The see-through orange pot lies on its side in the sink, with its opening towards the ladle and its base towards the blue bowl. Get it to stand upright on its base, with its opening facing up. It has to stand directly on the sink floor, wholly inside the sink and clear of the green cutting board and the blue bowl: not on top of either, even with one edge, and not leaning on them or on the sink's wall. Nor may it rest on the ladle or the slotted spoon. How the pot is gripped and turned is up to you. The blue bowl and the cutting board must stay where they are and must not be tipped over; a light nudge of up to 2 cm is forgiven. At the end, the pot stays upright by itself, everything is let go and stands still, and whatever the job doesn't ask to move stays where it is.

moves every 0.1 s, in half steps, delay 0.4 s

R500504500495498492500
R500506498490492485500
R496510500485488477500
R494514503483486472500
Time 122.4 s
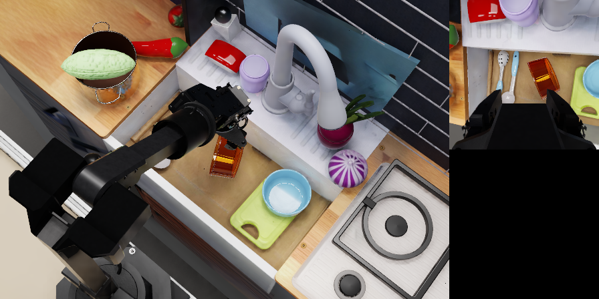C570 R499705330490596525421477557056

R492514503481482470500
R492512503481482470500
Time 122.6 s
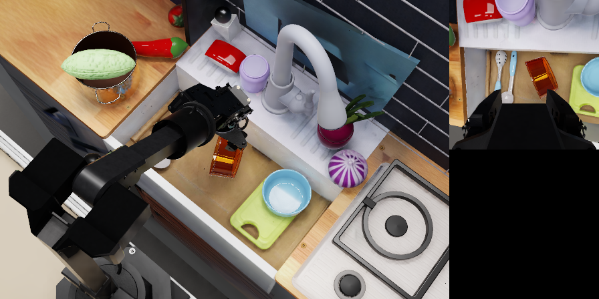C570 R499705329492597523421480558056

R492512505481482472500
R491514505481482472500
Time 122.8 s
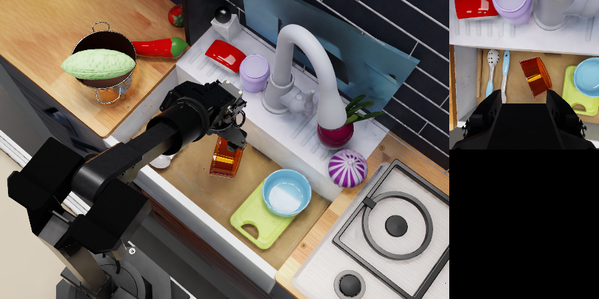C570 R500706329501599517419491557056

R492514503481484472500
R492512503479484470500
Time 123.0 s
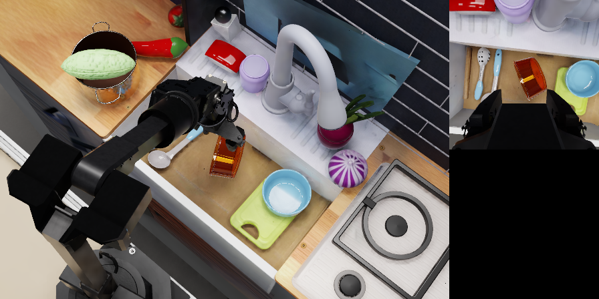C570 R500707329511599510416504554056

R494514501479484470500
R494512503481484470500
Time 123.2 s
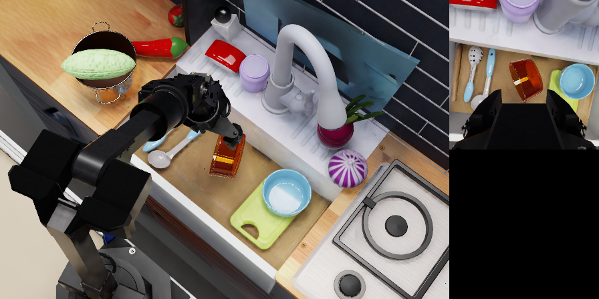C570 R500709329521598505415516550056

R494512503479484470500
R494512505479484470500
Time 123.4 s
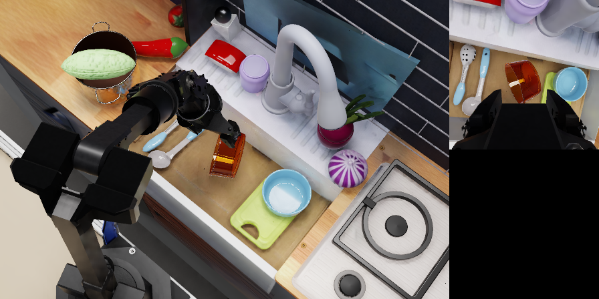C570 R500710329531595500415527545056

R494512505479484470500
R494512503479484470500
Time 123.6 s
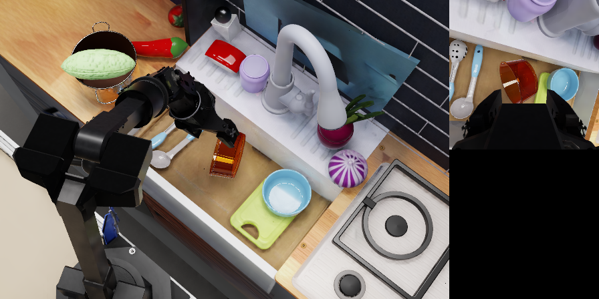C570 R500711329540591495417539539056

R496508504485488475500
R496506504488490481500
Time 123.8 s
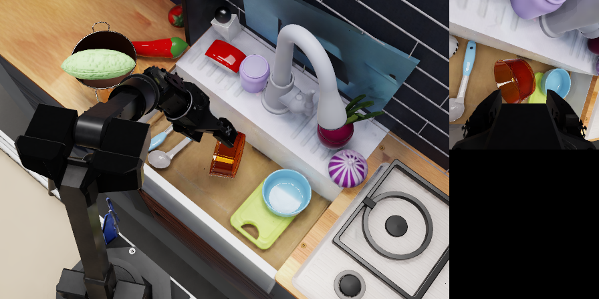C570 R500713329550586490420550533056

R496502504493492489500
R496500504498494496500
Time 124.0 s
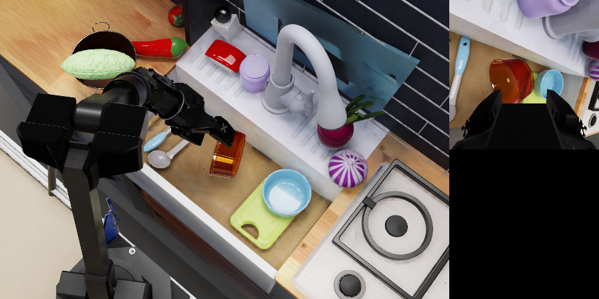C570 R500714329559580486424560525056

R498496504
R498496504
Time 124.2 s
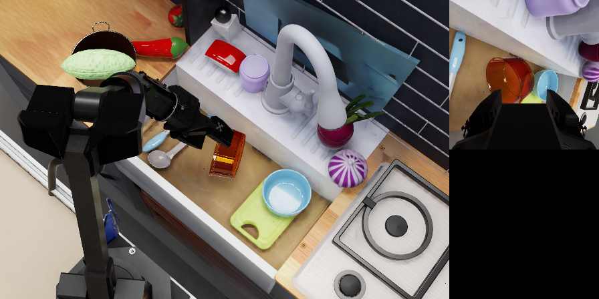C570 R500715329565575484428567520056

R498496504
R498496504
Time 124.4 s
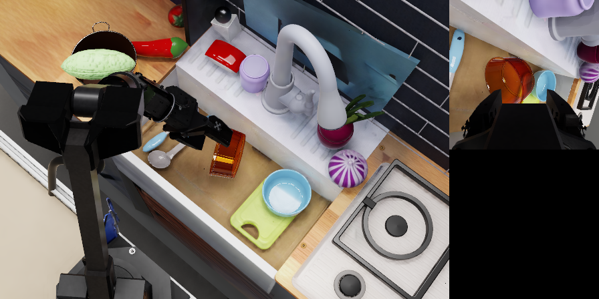C570 R500716329566573483429569518056

R500496502
hold
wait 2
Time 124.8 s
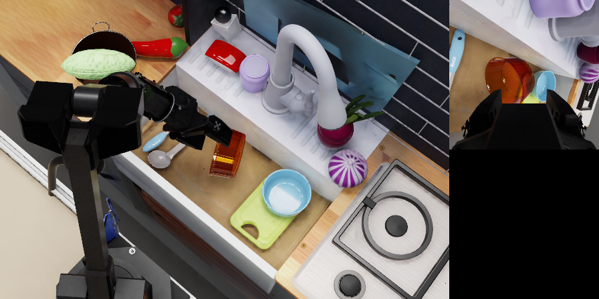C570 R500715329567573483429569517056

R506504501
R516508500
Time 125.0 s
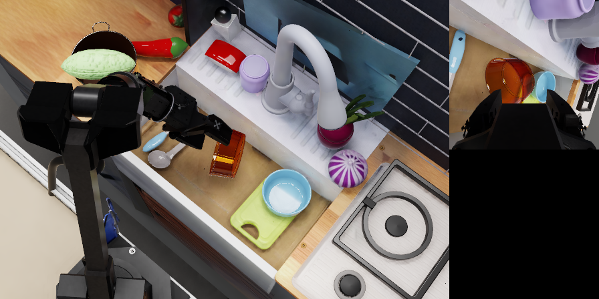C570 R499715329567572484430569517056

R524516497
R528524495
R523518493
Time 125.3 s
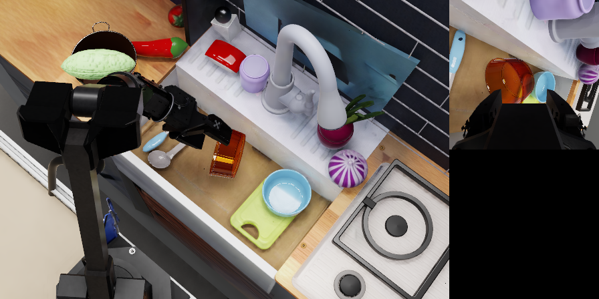C570 R500715330567572484430569516056

R517518494500504502495
R518518496502502502495
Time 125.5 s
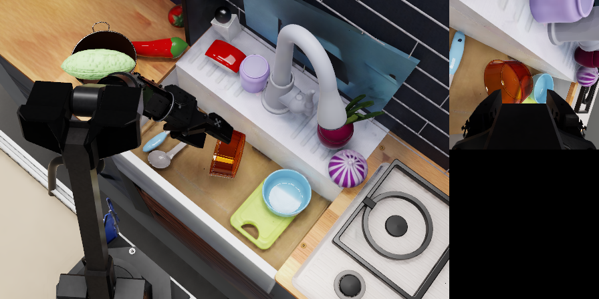C570 R500715330569571485430570514056

R517518494
R517514494
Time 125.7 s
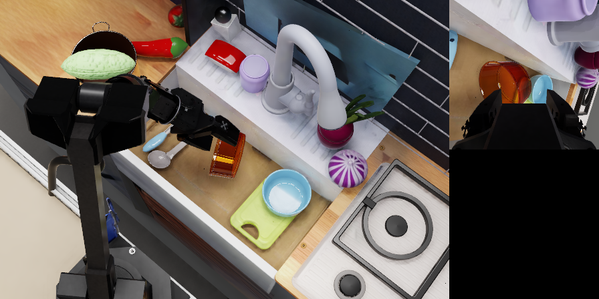C570 R503717329569570484431571514056

R511510495500504502479
R509506495500504502479
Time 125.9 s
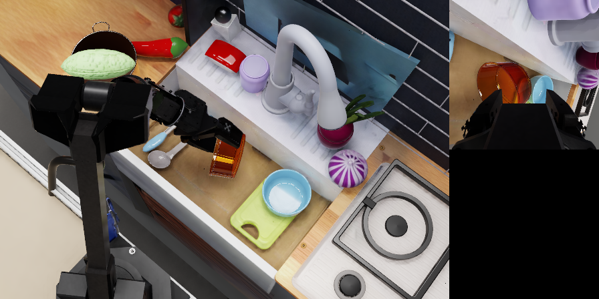C570 R504718329569570484431571514053

R508504497502504502471
R510502497502504502482
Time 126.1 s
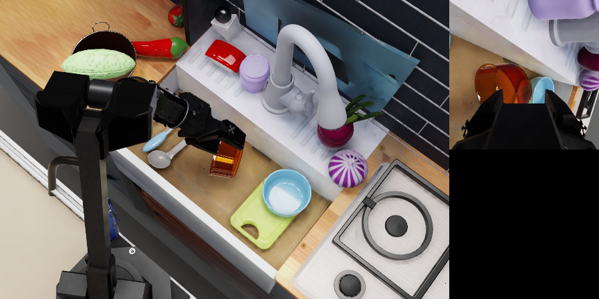C570 R505719329569570484431571514052

R512500497502502502476
R514500496500502502484
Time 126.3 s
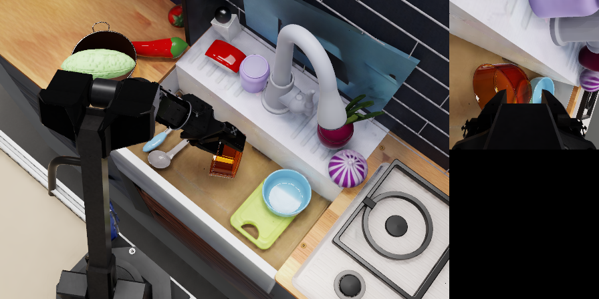C570 R506720328569570484431571514038

R512500497500502502494
R512498497500502502494
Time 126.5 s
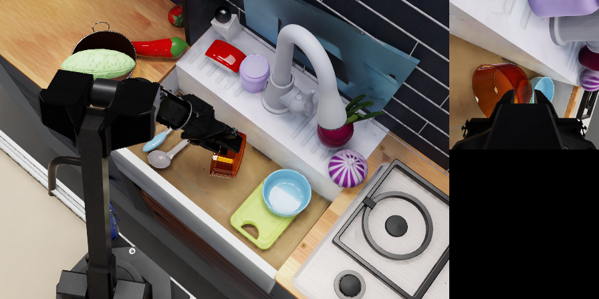C570 R506720328569570484431571515021

R508500497500502502494
R506500497
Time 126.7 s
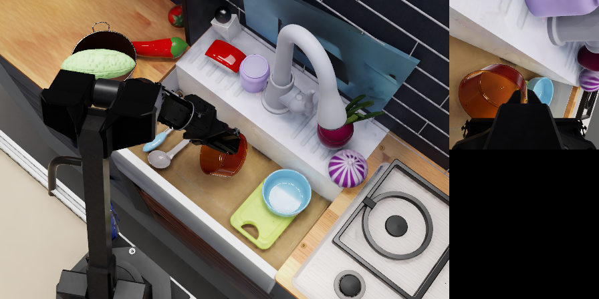C570 R507720328569570484431571515007

R504500500
R504500500
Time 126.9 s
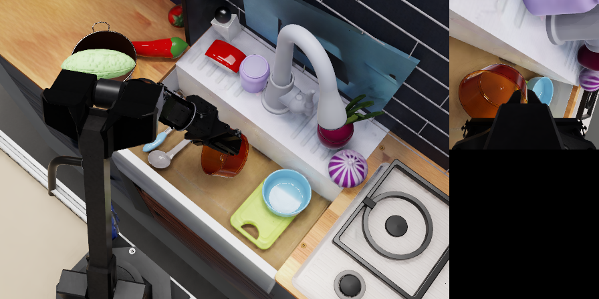C570 R508720328569570483431571515007

R506500499
R504500500
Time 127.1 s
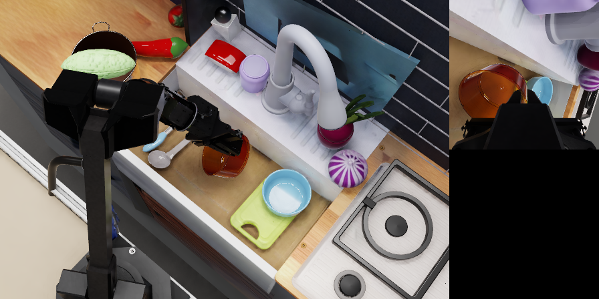C570 R508720328569570483431571515007

hold
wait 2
R500500496503506508494
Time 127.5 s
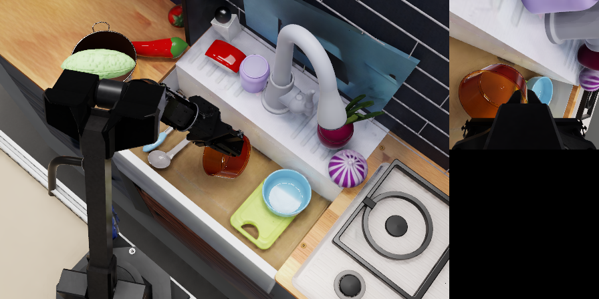C570 R508720327569571483431571516007

R497496494506510513494
R497496490508516521494
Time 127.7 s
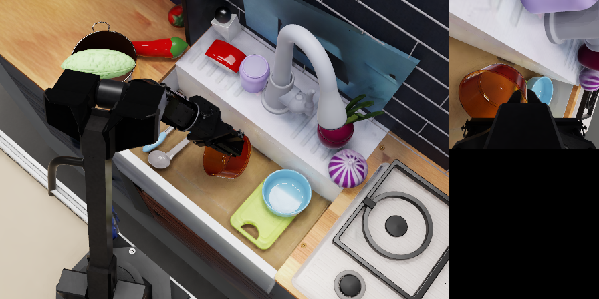C570 R508720327568571483431571516007

R496496486509520527494
R496498484509522527494
R498498486509522527494
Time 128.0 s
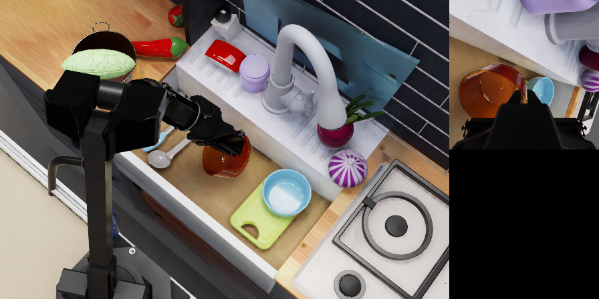C570 R508720327566573483429568517007

R496502486509522527494
R496502486511524527494
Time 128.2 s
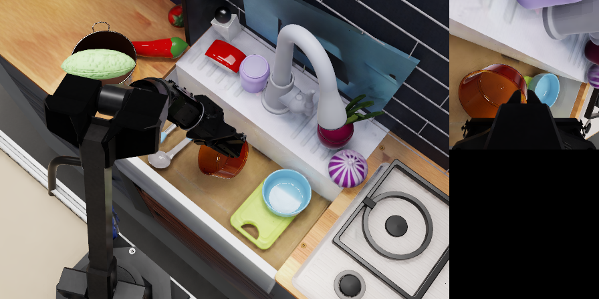C570 R507720326558579481424561523007

R499506488509522525494
R499508488509520525494
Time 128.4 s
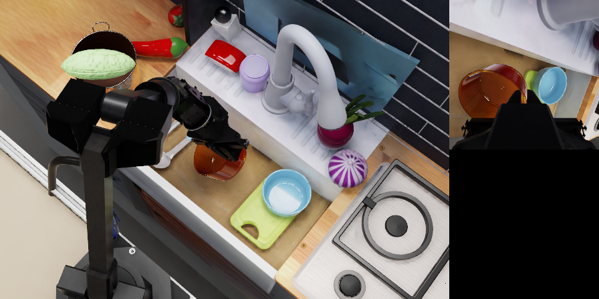C570 R507720325548585479420552530007

R499506492506514517494
R499508492504514516494
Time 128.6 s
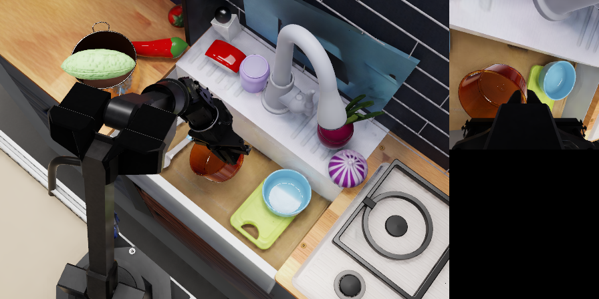C570 R506720323537590479418543538007

R495510494506516519494
R499510492506514515494
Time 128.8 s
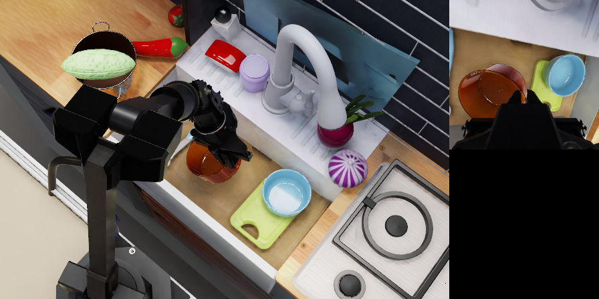C570 R505721322527594479417533545007

R499512492504512516494
R497514492504514518494
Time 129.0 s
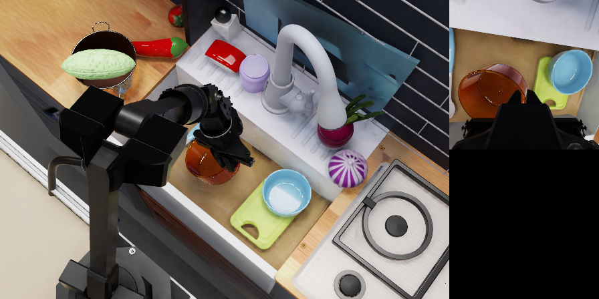C570 R505722321520596480418527550007

R499514492504512514494
R497516492502512514494
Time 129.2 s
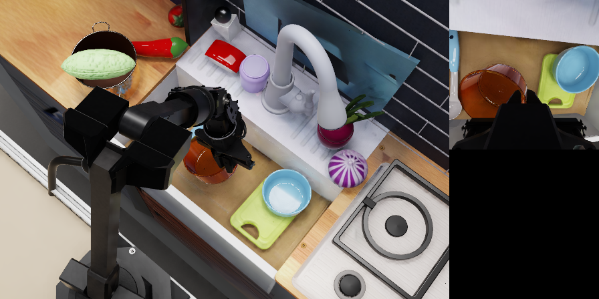C570 R505722321513598482419521554007

R495518492502512518494
R497516492502510514494
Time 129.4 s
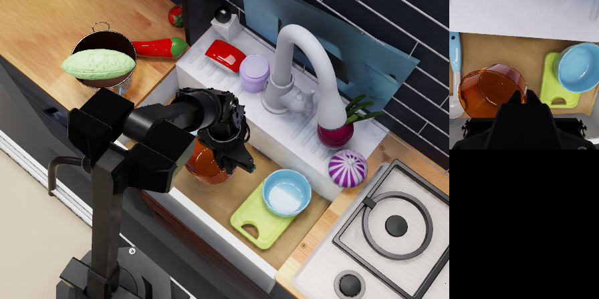C570 R504723321506598484420515558007

R499514492502512514494
R497516492504512516494
